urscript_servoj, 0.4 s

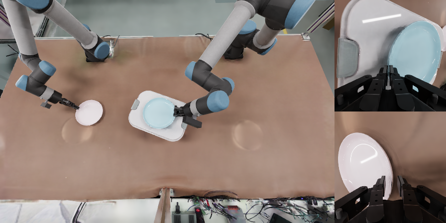R joints -222 -74 130 -134 -62 -24, 454 -609 40, 18 48 -86, -30 -80 -51, 23. L joints -221 -57 83 -133 -118 -32, 577 69 199, -10 -53 -84, -19 -82 54, 3. Camera 822 27 940, -34 -1 -94, 2 100 -2
servoj([-3.8704, -1.2877, 2.2761, -2.3414, -1.0755, -0.4262]) # right
rq_move(187) # right
servoj([-3.8545, -1.0026, 1.4477, -2.3208, -2.0561, -0.5602]) # left
rq_move(245) # left

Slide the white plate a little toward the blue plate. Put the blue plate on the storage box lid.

servoj([-3.8567, -1.2613, 2.2842, -2.3830, -1.0735, -0.4114]) # right
rq_move(255) # right
servoj([-3.8496, -1.0066, 1.4544, -2.3204, -2.0586, -0.5556]) # left
rq_move(200) # left
